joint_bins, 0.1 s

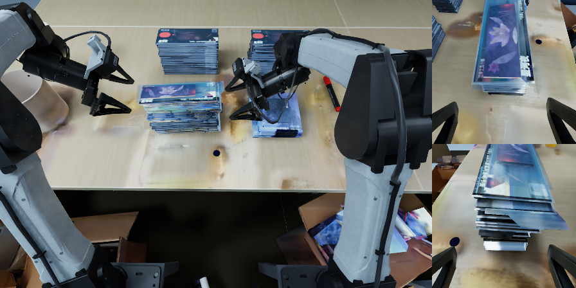R joints 7 135 108 -63 -60 -88, 429 -29 99, -10 86 -51, 99 11 -2, 97. L joints 19 131 115 -89 48 107, 419 243 140, 9 -76 -64, -99 -14 2, 98. Camera 61 10 544, 47 1 -88, 1 -100 0

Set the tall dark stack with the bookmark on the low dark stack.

done
